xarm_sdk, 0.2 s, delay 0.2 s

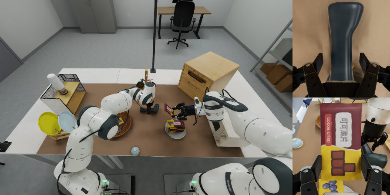R 417 -173 207, 12 91 -40, 99 -13 0, 66. L 565 3 14, -2 1 -100, 100 -5 -2, 72. Camera -81 17 964, 65 1 -76, 1 -100 -1
right.set_servo_cartesian([417.0, -173.4, 206.8, -179.7, -66.2, 82.3])
right.set_gripper_position(642)
left.set_servo_cartesian([565.0, 2.9, 14.2, -179.0, -0.7, 87.0])
left.set_gripper_position(702)

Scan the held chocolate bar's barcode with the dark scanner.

right.set_servo_cartesian([416.8, -173.0, 206.8, -179.7, -66.2, 82.3])
right.set_gripper_position(256)
left.set_servo_cartesian([569.2, 1.7, 11.0, -179.3, -1.2, 86.5])
left.set_gripper_position(20)
